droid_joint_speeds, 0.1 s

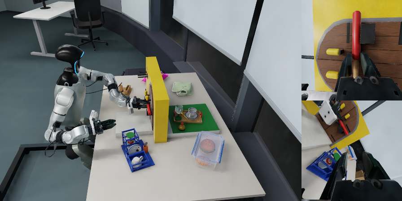R joints 15 -26 -43 -23 -2 -28 44, 246 -255 193, 94 35 1, 17 -48 86, 32. L joints -85 19 -91 14 -10 48 34, 433 -75 167, 90 -42 9, 9 -3 -100, 18. Camera 367 -1108 909, 6 82 -57, 100 -8 0

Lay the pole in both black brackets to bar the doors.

[0.00, 0.00, 0.00, 0.00, 0.00, 0.00, 0.00, 0.60, 0.09, -0.06, -0.03, 0.11, 0.03, -0.08, 0.09, 0.62]
